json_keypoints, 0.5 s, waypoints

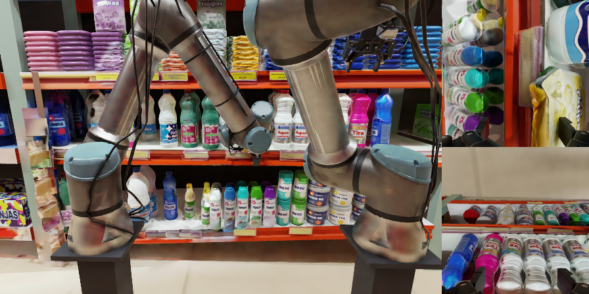R 369 -413 319, 48 -2 -88, 1 100 -2, 87. L 507 -73 -13, 74 0 -67, 67 0 74, 84. Camera -582 26 279, 97 4 -23, 4 -100 0
{"right": {"points": [311.9, -410.3, 424.0, 368.9, -466.2, 319.6, 369.5, -359.3, 317.5]}, "left": {"points": [418.0, -73.0, 67.1, 542.0, -73.2, 25.6, 472.6, -73.2, -51.8]}}

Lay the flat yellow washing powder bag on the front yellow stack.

{"left": {"points": [412.1, -73.5, 67.2, 536.1, -73.8, 25.6, 466.5, -73.1, -51.8]}}
